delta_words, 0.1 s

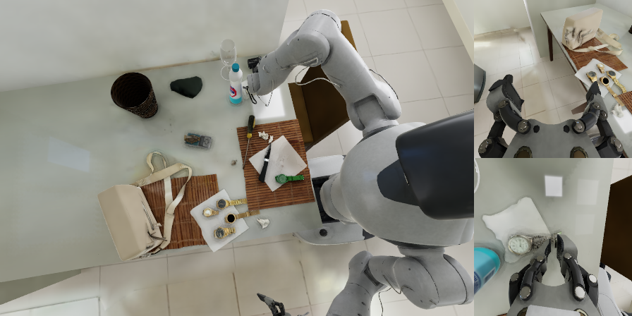R 122 985 625, 13 86 49, 97 -21 11, 11. L 44 773 -322, -95 27 14, 15 1 99, 121. Camera 1021, -1 97 24, 100 1 0

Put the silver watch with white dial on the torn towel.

R up 11 tipaway 0 open 15
